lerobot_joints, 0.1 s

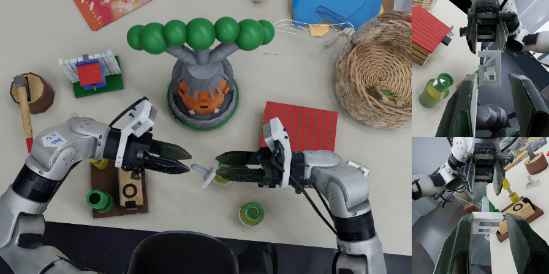R joints -33 -42 4 -9 68 58 58, 231 -30 174, -3 100 -1, 77 2 -63, 27. L joints -50 60 -20 -5 -79 59 -55, 233 31 183, -12 -98 -17, -77 -1 64, 27. Camera 96 -14 917, 24 2 -97, 7 -100 0
{"right_j1.pos": -33.5, "right_j2.pos": -42.1, "right_j3.pos": 3.6, "right_j4.pos": -9.2, "right_j5.pos": 67.8, "right_j6.pos": 58.1, "right_j7.pos": 58.4, "right_grip.pos": 33, "left_j1.pos": -49.7, "left_j2.pos": 60.1, "left_j3.pos": -20.2, "left_j4.pos": -5.3, "left_j5.pos": -79.2, "left_j6.pos": 58.7, "left_j7.pos": -55.2, "left_grip.pos": 33}

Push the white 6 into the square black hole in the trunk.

{"right_j1.pos": -30.0, "right_j2.pos": -39.4, "right_j3.pos": 0.4, "right_j4.pos": -16.2, "right_j5.pos": 68.9, "right_j6.pos": 59.2, "right_j7.pos": 42.9, "right_grip.pos": 18, "left_j1.pos": -49.1, "left_j2.pos": 66.7, "left_j3.pos": -17.5, "left_j4.pos": -5.0, "left_j5.pos": -72.9, "left_j6.pos": 54.1, "left_j7.pos": -58.9, "left_grip.pos": 34}
